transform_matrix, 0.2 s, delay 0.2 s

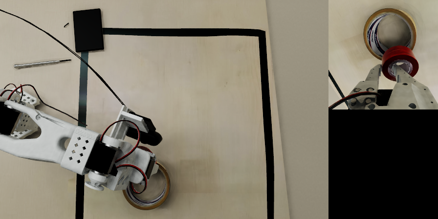R 264 -99 85, 27 -10 -96, -90 34 -29, 14. Camera 289 -68 559, 0 14 -99, 100 0 0
matrix: -0.351 -0.895 0.274 0.264 -0.936 0.335 -0.104 -0.099 0.001 -0.293 -0.956 0.085; gripper: 0.014

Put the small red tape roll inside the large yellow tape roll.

matrix: -0.404 -0.875 0.268 0.268 -0.915 0.386 -0.119 -0.125 0.000 -0.293 -0.956 0.087; gripper: 0.000
